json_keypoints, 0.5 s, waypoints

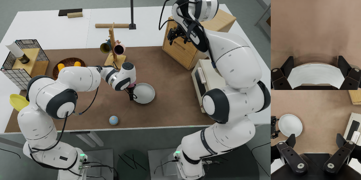R 550 -306 398, 1 5 -100, 14 -99 -5, 88. L 428 -16 10, 0 -4 -100, 100 6 0, 88. Camera -140 -19 1028, 51 -3 -86, -5 -100 0
{"right": {"points": [548.2, -312.1, 517.4, 542.1, -252.4, 400.4, 557.2, -358.7, 394.7]}, "left": {"points": [428.4, -11.9, 130.3, 482.2, -13.3, 10.3, 374.7, -19.6, 10.4]}}

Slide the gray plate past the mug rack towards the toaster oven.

{"left": {"points": [436.4, -21.1, 122.8, 490.4, -17.8, 3.0, 382.9, -23.7, 2.7]}}
